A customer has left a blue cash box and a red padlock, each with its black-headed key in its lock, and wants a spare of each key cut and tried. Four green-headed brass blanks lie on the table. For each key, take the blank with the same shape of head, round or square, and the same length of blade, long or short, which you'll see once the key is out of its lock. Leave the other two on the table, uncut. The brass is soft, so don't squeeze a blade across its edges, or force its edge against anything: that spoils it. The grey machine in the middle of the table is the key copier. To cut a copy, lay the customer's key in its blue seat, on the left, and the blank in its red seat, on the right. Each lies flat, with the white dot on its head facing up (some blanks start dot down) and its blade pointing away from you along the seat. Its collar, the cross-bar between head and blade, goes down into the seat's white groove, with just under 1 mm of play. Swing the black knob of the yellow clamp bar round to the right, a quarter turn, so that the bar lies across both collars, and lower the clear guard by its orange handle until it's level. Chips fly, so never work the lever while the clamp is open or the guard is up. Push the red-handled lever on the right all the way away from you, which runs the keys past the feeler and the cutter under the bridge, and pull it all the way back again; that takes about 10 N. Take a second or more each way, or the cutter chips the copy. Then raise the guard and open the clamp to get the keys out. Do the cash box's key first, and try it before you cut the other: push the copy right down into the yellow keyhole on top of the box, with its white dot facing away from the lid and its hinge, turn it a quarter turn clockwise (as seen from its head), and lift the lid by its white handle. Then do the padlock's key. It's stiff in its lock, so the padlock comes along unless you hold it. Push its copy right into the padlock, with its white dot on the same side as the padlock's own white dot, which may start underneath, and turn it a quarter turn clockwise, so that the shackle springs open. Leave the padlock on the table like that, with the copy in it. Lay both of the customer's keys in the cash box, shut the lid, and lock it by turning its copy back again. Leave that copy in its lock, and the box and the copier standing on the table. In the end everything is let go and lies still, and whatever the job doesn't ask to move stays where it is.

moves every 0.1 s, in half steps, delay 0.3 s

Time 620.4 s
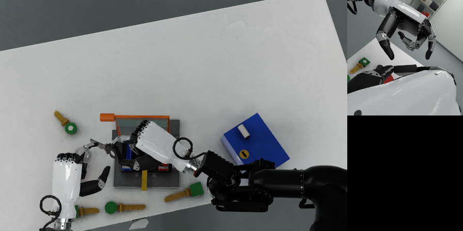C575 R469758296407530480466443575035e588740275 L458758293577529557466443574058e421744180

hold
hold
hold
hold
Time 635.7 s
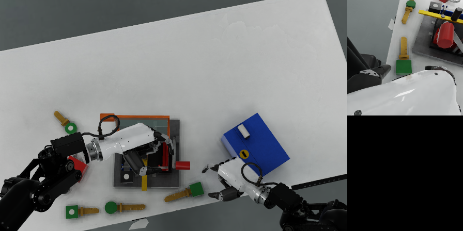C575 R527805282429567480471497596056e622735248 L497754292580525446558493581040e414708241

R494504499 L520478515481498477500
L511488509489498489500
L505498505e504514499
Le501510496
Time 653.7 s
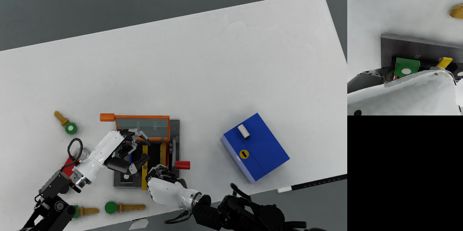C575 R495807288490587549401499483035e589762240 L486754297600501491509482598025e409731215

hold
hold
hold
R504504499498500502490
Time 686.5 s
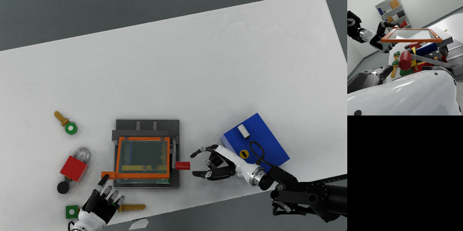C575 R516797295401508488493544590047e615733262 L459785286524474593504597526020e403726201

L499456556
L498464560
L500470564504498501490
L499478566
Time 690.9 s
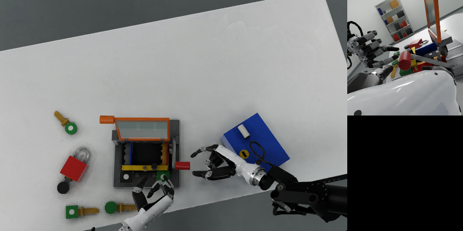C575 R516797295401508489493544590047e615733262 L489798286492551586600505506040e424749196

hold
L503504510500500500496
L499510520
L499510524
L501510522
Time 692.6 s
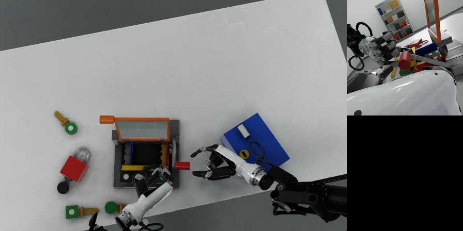C575 R516797295401508489493544590047e615733262 L489802294492550586600505506015e428752203

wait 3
L499500504
L499500508
L498500514
L496500516
L491500519
L489500523
L483500522
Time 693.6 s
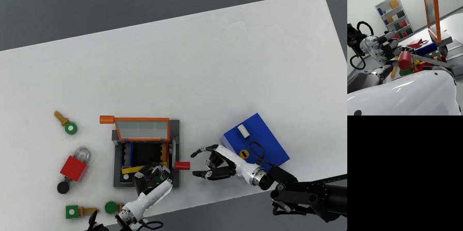C575 R516797295401508489493544590047e615733262 L489802296492550586600505506015e429752204

L477500519
L476500513
L475500509
L477500505
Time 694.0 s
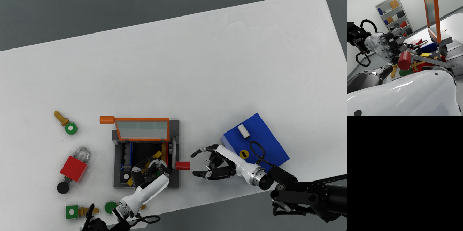C575 R516797295401508489493544590047e615733262 L486802299492550586600505506015e429751207

L479500503
L488500500
L492500501
L494500499
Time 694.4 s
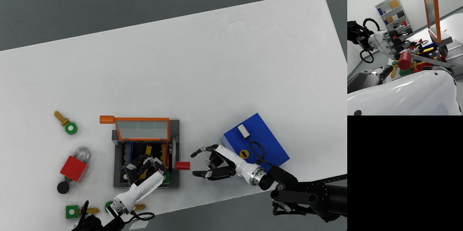C575 R516797295401508489493544590048e615733262 L483802301492550586600505506015e427751208

L496500499
hold
hold
hold
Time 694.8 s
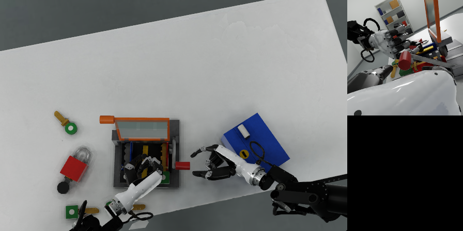C575 R516797295401508489493544590048e615733262 L482802301492550586600505506015e427750208

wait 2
R500500500500500500496 L498500500500500500531
L498500500500500500531
L498500500500500500520
L500502500500500500505
hold
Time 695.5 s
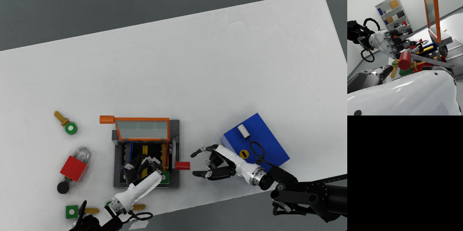C575 R516797295401508489493544590048e615733262 L482801301492550586600505506025e427750208

hold
hold
R498492502508494497500 L502490482
R496486503517486492500 L504480466
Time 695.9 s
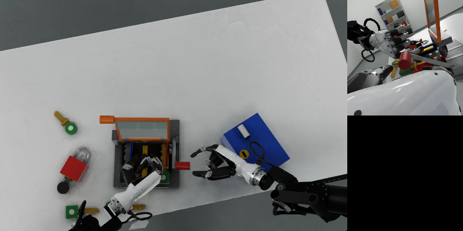C575 R516797295401508489493544590048e615733262 L481801301492550586600505506035e426750207

R491476509530476486500 L489460446515498510500
R487470510541468481500 L477442432528496520500
R483468510545462478500 L468434419535496527500
R481468508548458476500 L460426416540494531500
R477472503546456474500 L457426416544494532500
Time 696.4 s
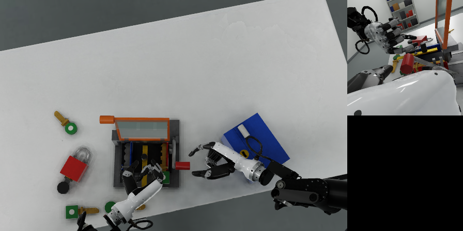C575 R515794295404518478484530594048e615730265 L481794294489542590599509507035e423748200

R474478497544454473500 L458426416544494532500
R471480490540452473500 L463440429537494529500
R470484486538450471500 L470448438529496524500
R468488486540450473500 L478462455522498517500
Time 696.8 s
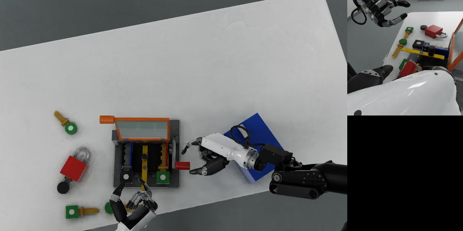C575 R511789295423549459454503589048e611720273 L473775277479501598593530519035e415740184

R466490485538448475500 L482474467515498512500
R466496483538448475500 L490488483507498505500
R465498487541448477500 L497498494
R467504490541448477500
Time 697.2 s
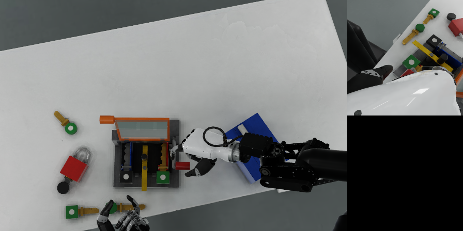C575 R506788292449572453428495569048e604713280 L469767268479483596589538527035e412734177

R469506494543450479500
R468514496545452482500
R470520498546452484500
R474538497538460487500
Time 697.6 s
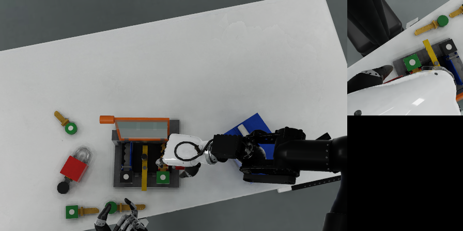C575 R501789289480591464407494536048e592707286 L468766266478480596588538528035e412732176

R480552495530472490500
R489552493515486494500 Le493496509
R493546489502494498500 Le493496511
R499526496 L496498503
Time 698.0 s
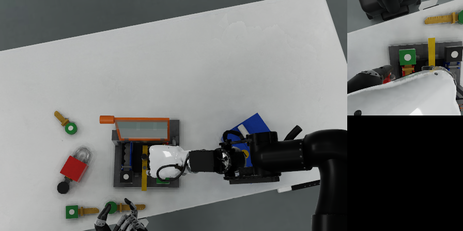C575 R496796290498599490400499506048e580705289 L468766266478480596588538528035e412732176

R501508496
hold
hold
hold
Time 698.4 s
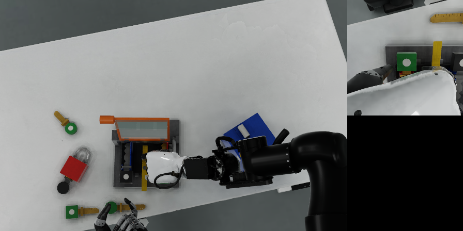C575 R495803289500600493400500501048e575710289 L468766266478480596588538528035e411732177

hold
hold
hold
R499510496
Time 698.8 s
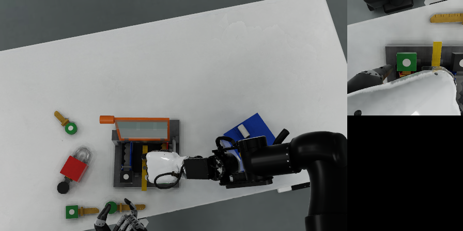C575 R495803289500600493400500501048e575710289 L468766266478480596588538528035e411732177

R499520494
R501528494
R501526496
R501522496
R500518498
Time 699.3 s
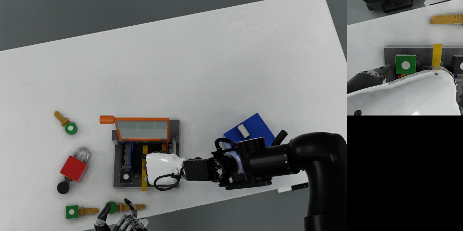C575 R495805288500600493400500501048e575711289 L468766266478480596588538528035e411732177

R500510500
R500504500
hold
hold
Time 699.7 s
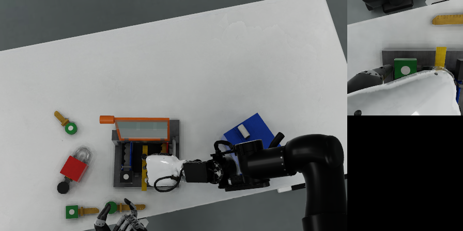C575 R495809287500600493400500501047e574714288 L468766266478480596588538528035e411732177

R502502500500502500460
R502500500500502500460
R500500500500500500470
R500500500500500500470
